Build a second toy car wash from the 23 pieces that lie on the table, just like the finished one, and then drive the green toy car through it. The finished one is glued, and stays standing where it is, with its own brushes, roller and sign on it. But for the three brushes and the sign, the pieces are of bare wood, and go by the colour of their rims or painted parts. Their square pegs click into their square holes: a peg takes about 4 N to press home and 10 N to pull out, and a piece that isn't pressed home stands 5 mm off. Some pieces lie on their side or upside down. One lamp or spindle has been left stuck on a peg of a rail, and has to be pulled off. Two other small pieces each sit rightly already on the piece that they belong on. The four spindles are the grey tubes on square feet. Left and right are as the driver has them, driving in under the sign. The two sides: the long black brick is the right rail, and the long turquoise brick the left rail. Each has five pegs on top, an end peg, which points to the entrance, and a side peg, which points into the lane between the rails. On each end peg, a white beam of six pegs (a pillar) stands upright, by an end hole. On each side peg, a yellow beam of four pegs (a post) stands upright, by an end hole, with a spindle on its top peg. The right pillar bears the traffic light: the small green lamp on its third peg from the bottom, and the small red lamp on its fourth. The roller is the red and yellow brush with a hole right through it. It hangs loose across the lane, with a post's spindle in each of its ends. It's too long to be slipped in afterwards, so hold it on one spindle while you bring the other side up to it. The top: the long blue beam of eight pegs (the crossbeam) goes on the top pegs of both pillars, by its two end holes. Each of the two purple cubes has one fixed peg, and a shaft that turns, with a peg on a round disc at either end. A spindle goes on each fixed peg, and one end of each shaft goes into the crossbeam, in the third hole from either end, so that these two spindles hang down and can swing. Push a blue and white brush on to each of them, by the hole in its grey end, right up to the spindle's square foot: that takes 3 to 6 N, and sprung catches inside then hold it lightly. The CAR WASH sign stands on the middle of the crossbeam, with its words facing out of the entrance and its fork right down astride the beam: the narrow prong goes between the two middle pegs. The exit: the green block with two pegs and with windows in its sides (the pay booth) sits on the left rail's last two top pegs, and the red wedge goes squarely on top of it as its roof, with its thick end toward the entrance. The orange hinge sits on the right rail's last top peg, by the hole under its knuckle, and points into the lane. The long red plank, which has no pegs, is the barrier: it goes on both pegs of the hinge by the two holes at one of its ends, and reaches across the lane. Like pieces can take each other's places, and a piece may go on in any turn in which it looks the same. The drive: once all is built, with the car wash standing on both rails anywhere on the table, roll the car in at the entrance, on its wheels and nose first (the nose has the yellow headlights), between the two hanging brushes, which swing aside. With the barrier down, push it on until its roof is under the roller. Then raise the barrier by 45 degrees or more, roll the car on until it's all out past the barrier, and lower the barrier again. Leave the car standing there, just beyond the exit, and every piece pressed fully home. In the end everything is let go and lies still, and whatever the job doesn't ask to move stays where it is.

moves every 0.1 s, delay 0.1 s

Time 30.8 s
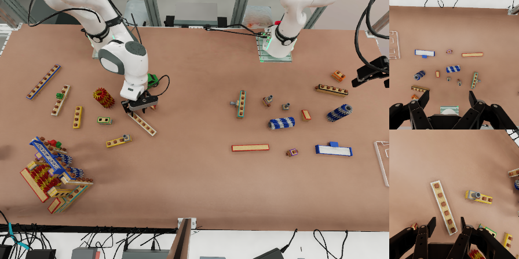C571 R428712343478593471418466453058e385573429 L618613322497600507400497501088e625568431

R509501513502480510500
R509501517502477512500
R509502520503477513500
R508502521503476514500
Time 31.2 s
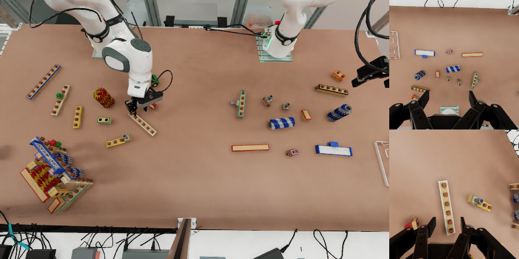C571 R432712345476591466434459436058e386573429 L618613322497600507400497501088e625568431

R507501521503476515500
R506501521503476515500
R506501521504477515500
R506501521504477515500
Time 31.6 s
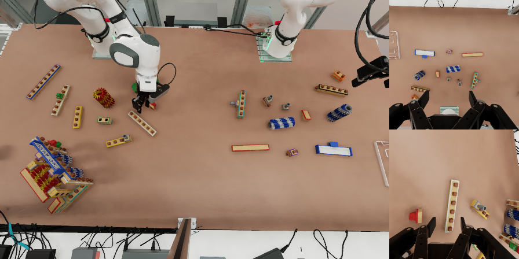C571 R435712350472589462458454422058e388573431 L618613322497600507400497501088e625568431

R506501521504477515500
R506501521504477515500
R505502521504477516500
R505503520504477516500
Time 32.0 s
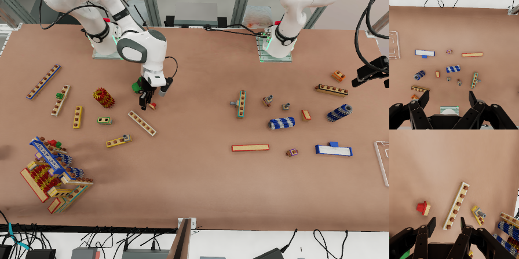C571 R438712354470586459485453413058e390573432 L618613322497600507400497501088e625568431

R505504520504478517500
R505506520505478517500
R506508519505478517500
R506509519505478517500
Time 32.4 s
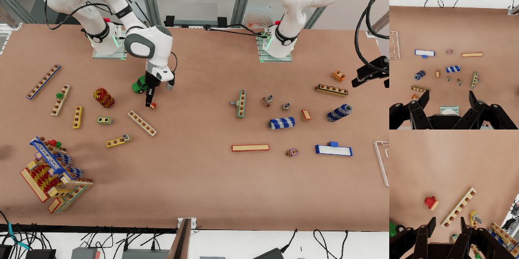C571 R440712359467583455513457411058e392573433 L618613322497600507400497501088e625568431

R506510518505479518500
R506511518505479518500
R507511517506479518500
R508511515506479518500
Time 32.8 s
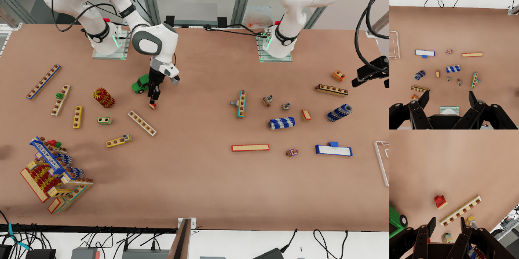C571 R442715364464579451539466415058e395574433 L618613322497600507400497501088e625568431

R508511513506479519500
R509511512505479519500
R509512513506480519500
R510513513506480519500
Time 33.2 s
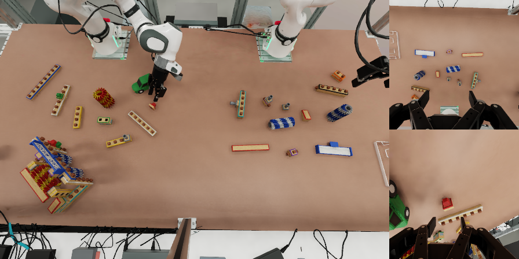C571 R444717368461576448562480424058e398576433 L618613322497600507400497501088e625568431

R507515509506480520500
R504516505506481519500
R502514502504487515500
R500512499502493510500
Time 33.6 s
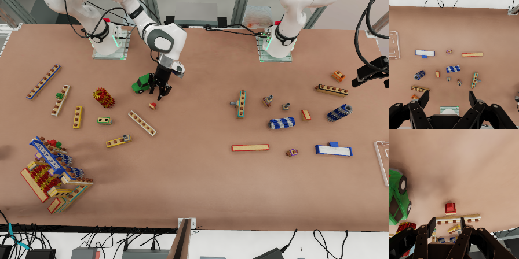C571 R445721371459573445577496437058e402579431 L618613322497600507400497501088e625568431

R499510496501496506500
R498508495500498504500
R496508494500499503500
R494509494
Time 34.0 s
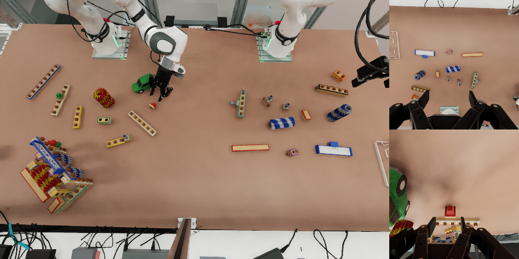C571 R445723370458572444579499439058e404581430 L618613322497600507400497501088e625568431

R495508494
R497507496
R498506498
R499505499
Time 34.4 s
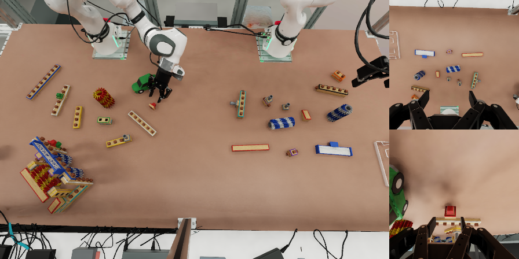C571 R444724369457571444579499439058e404581429 L618613322497600507400497501088e625568431

R499505499
R499504499
R500503499
hold
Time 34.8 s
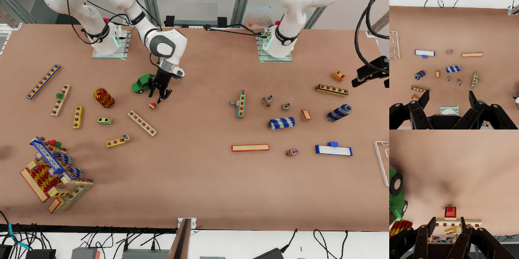C571 R444725368457571444579500439058e405582429 L618613322497600507400497501088e625568431

hold
R501499501
R501498501
hold
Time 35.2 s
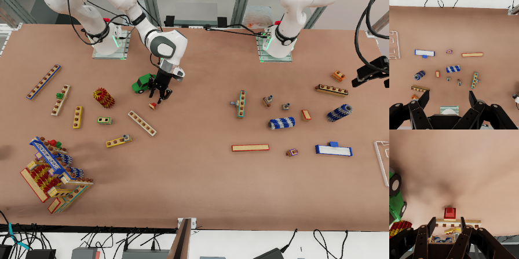C571 R444725368457571444579500439058e405582428 L618613322497600507400497501088e625568431

hold
R498499500
R498499500
R499499500
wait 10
R496505495
R493510491
R493511490
R493515489
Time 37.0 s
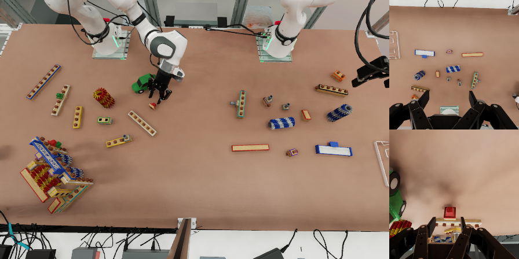C571 R443725367456570444579501439058e405583428 L618613322497600507400497501088e625568431

R494518490
R495519491
R498518492
R499517492
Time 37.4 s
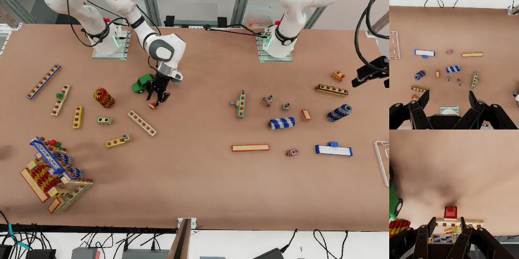C571 R440727365455569443580502439058e406584427 L618613322497600507400497501088e625568431

R500517492501500497500
R500517492500501497500
R499517492500501497500
R499518492501501496500
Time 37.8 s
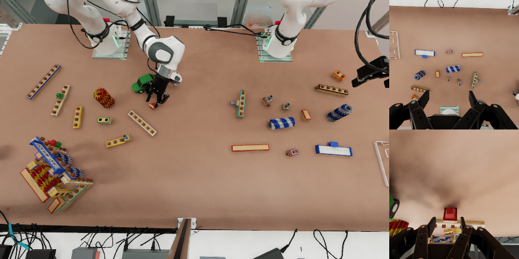C571 R439729363455569443580502440058e406585426 L618613322497600507400497501088e625568431

R500516494501501496500
R501514495501501496500
R501512496501501497500
R502511497500501497500
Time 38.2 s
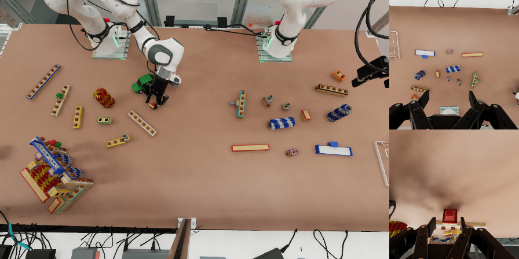C571 R439730362455569444580502439058e406586425 L618613322497600507400497501088e625568431

R503511498500501497500
R502510498
R501507498
R501504499
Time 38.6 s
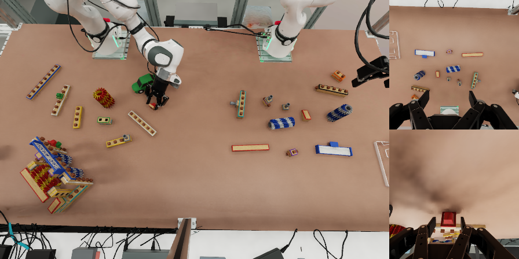C571 R439733362456570444579500439058e407587424 L618613322497600507400497501088e625568431

hold
R501498501
R501498502
R500498502
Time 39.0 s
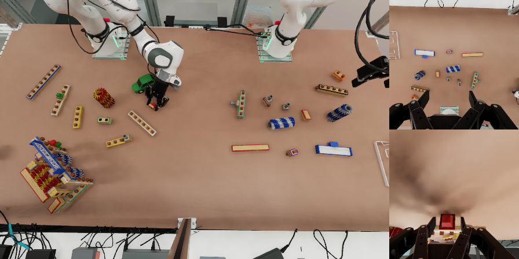C571 R439733361457571444579500439058e407587423 L618613322497600507400497501088e625568431

R500498501
R499498501
R499498500
R498498500
R498498500
R498498500
R498498500
R498498500
R498498500
R498498500
R499498501
R499498501
R499498501
R499498501500499500460
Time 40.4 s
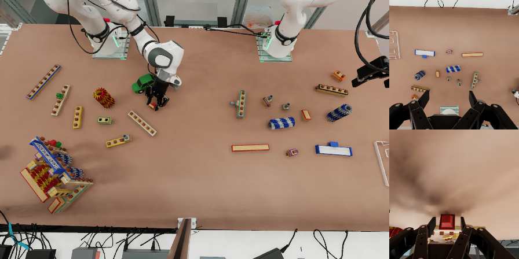C571 R440733361457571444579500439058e407587423 L618613322497600507400497501088e625568431

R499498501500499500460
R499498501500500500460
R499499502500500500460
R499499501500500500469
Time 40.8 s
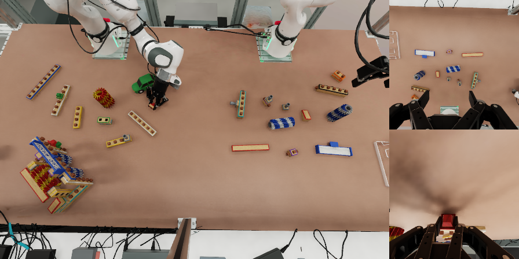C571 R440733361457570444579500439032e407587423 L618613322497600507400497501088e625568431

R500500501501500500469
R500500501500500500469
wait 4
R500486500500502499490
R500472500500503497490
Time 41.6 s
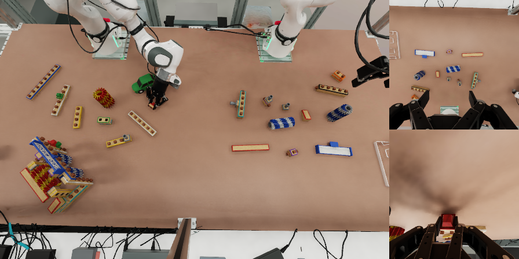C571 R439733362457570444579500439032e406586424 L618613322497600507400497501088e625568431

R497466501498509492490
R493464502498515488490
R489468503497519485490
R487473504497522483490
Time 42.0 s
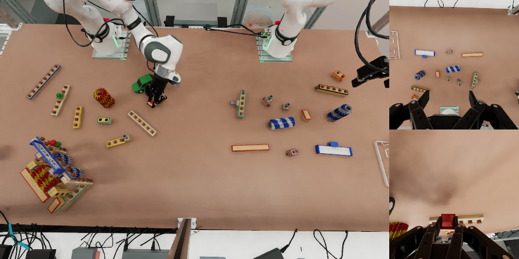C571 R439722360457572445572490431032e401581427 L618613322497600507400497501088e625568431

R487477503497523483490
R487479502498523483490
R488480500498523483490
R489479498497523482490
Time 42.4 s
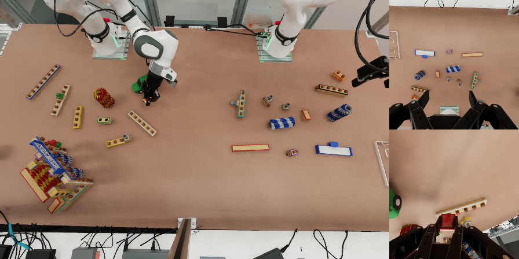C571 R434715360457576451552477418032e394575432 L618613322497600507400497501088e625568431

R489479497497524483490
R490478497497524483490
R490478498497524483490
R490479498497524483490
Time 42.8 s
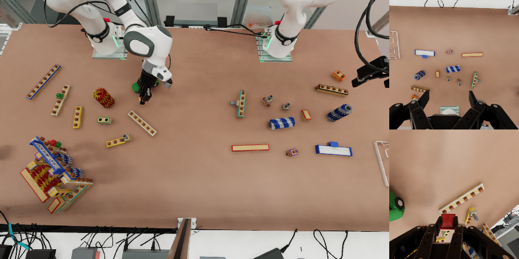C571 R431708358458580458527467410032e389571435 L618613322497600507400497501088e625568431

R488479498497525484490
R487480497497525485490
R486481496497525485490
R486483495497525485490
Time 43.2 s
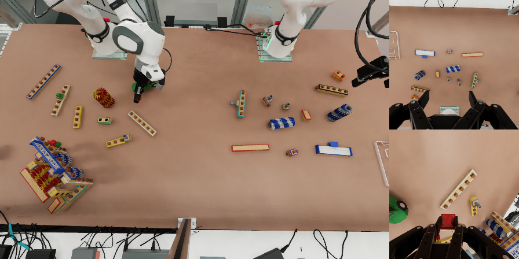C571 R426702357460584464500461408032e383568440 L618613322497600507400497501088e625568431

R484485495497525485490
R483487495497526485490
R482489495497526486490
R481490494497526486490
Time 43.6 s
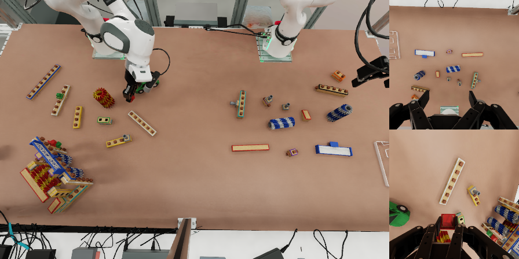C571 R419697356461588471472459413032e379566443 L618613322497600507400497501088e625568431

R481493494497526487490
R481495493497527487490
R480497494497527488490
R480498493498527488490
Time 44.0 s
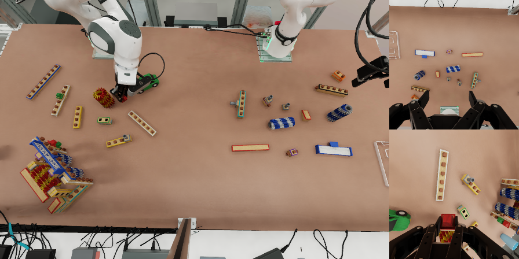C571 R410696355463591479443460428032e375565445 L618613322497600507400497501088e625568431

R480499493498527489490
R480499493497527489490
R481499493497527489490
R481499494497527490490
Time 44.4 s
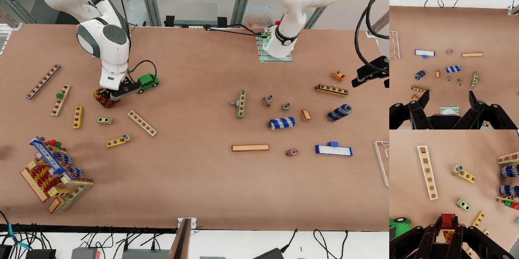C571 R403696354466593485425463445032e373565445 L618613322497600507400497501088e625568431

R480498494497527490490
R480498494497528491490
R480498494498528492490
R480498494498528492490
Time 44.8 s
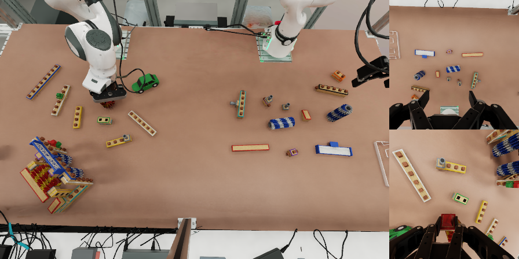C571 R395696353469595492411468468032e371565445 L618613322497600507400497501088e625568431

R479498495498528493490
R478497495498528494490
R478496495499529494490
R478496496499529495490
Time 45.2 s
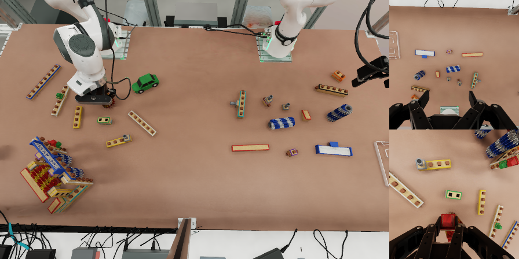C571 R388696352472596498404472495032e370565445 L618613322497600507400497501088e625568431

R486495496500521496490
R487495495500519497490
R490495495500518497490
R490495494500518497490
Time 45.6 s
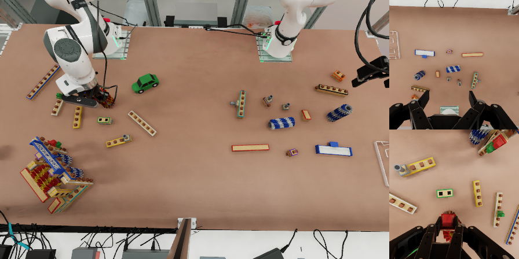C571 R381697353474597504405474517032e368564445 L618613322497600507400497501088e625568431

R494494492500513497490
R494494492500512497490
R495494492500511498490
R495494492500512498490
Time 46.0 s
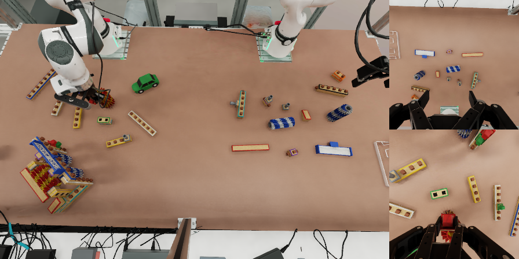C571 R378697354475597506407475526032e368564445 L618613322497600507400497501088e625568431

R495494492500512498490
R494494491500512498490
R496494491501511498490
R498494491501508498490
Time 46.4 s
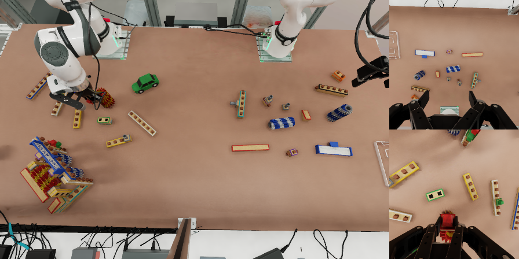C571 R375697354476597508410475536032e367564444 L618613322497600507400497501088e625568431

R501495490500505498490
R503496490500503498490
R504496490500502498490
R504496490500502498490
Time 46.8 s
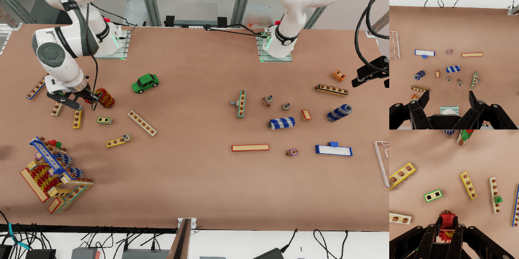C571 R375696354477597509411475538032e367564444 L618613322497600507400497501088e625568431

R503497491
R502499494
R501502496
R501504498
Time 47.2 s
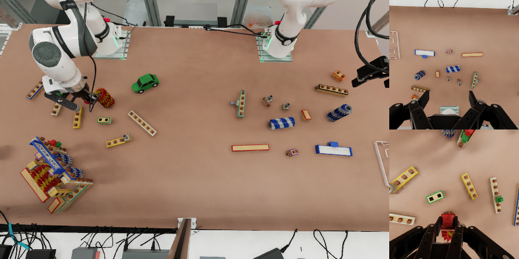C571 R375694352478597509412477540032e367565444 L618613322497600507400497501088e625568431

R501504499
R501503499
R501502499
hold
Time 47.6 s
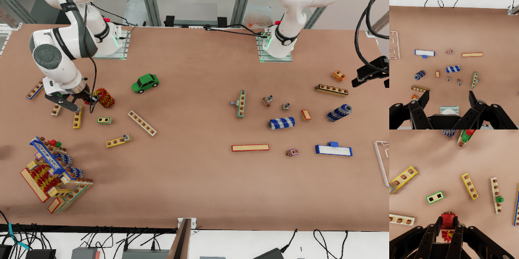C571 R375696352478597510411476540032e367565443 L618613322497600507400497501088e625568431

hold
hold
hold
hold
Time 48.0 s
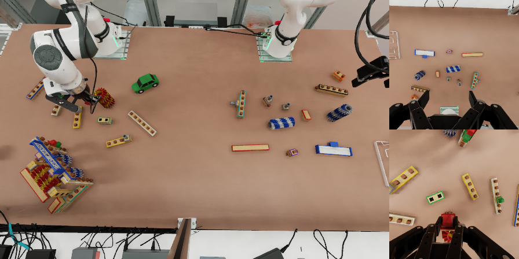C571 R376696351478597510411476539032e368565443 L618613322497600507400497501088e625568431

hold
R492499501500509500490
R484499502501517500490
R476499503501524501490
R472499502501527502490
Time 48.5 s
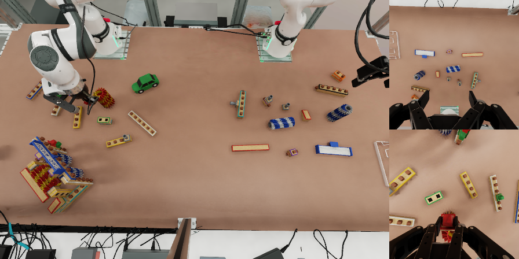C571 R373695352480597513416476548032e367565442 L618613322497600507400497501088e625568431

R471500502501529502490
R471501502501530503490
R471502502502530503490
R471503502502530504490
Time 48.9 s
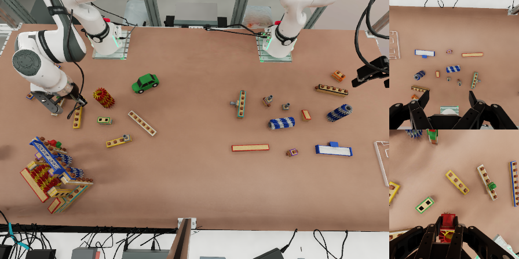C571 R365695353483597519433475569032e366565441 L618613322497600507400497501088e625568431

R471503503502530504490
R471503503503530505490
R471502504503529505490
R471502504503529506490
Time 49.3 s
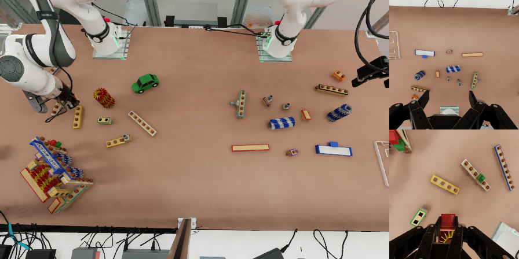C571 R357695355487596526455471585032e364566439 L618613322497600507400497501088e625568431

R471502504503529506490
R472502505504530507490
R472502505504530507490
R471502505505529508490
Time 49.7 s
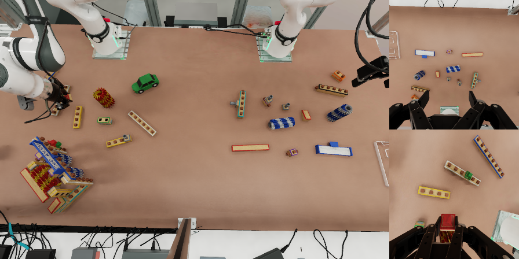C571 R349695356490594532482467593032e363567436 L618613322497600507400497501088e625568431

R471502506505529508490
R471502506505529509490
R471502507505529509490
R471502507505529509490
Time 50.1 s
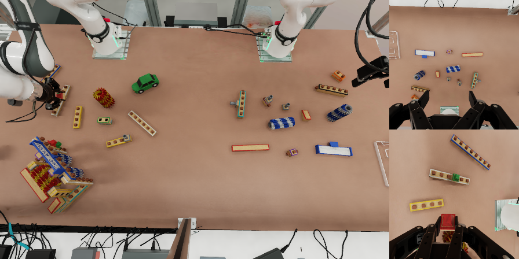C571 R341695358493592538510462592032e362568433 L618613322497600507400497501088e625568431

R472503508506529510490
R472504508506528510490
R472506508506528511490
R472508508506528511490
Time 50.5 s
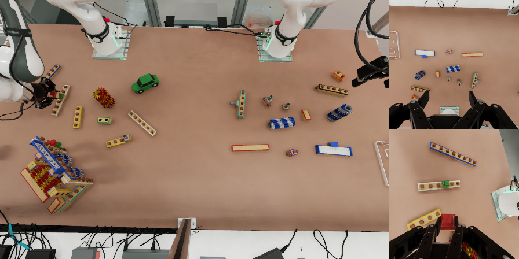C571 R334695361496590544537460584032e361569430 L618613322497600507400497501088e625568431

R473510509507528512490
R473512509507528512490
R474515509507528512490
R475516508508527512490
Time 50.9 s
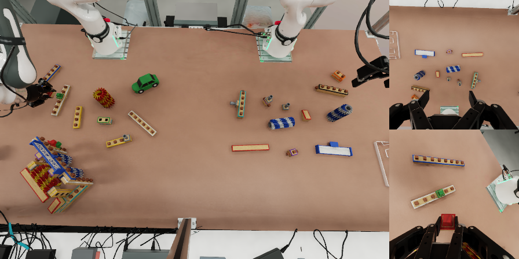C571 R327697364499587550561461569032e360572425 L618613322497600507400497501088e625568431

R476518508508527513490
R477520508509527514490
R479522508509526514490
R480523508509526514490
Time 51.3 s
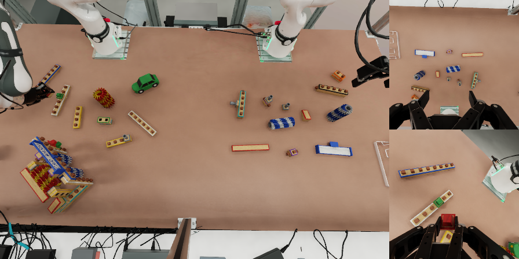C571 R321702366502583556580465548032e360576418 L618613322497600507400497501088e625568431

R481524509509526514490
R481524510509526515490
R481524510510526515490
R482524510510525516490
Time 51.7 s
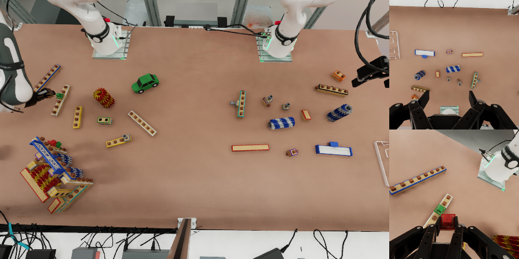C571 R317709369506579561593474525032e360581411 L618613322497600507400497501088e625568431

R482524508510525516490
R482525507510524516490
R485518505508518512490
R486517504508517512490
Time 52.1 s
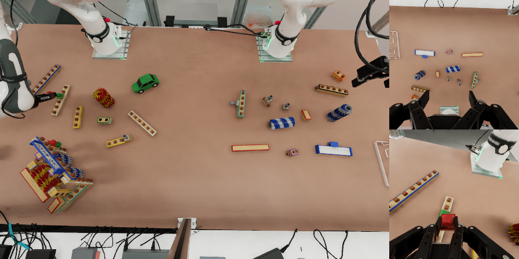C571 R313715371509575566599486503032e359588404 L618613322497600507400497501088e625568431

R488516503507516511490
R489515503507516511490e506526478
R490512503506512508490e509523481
R491511504505508507490
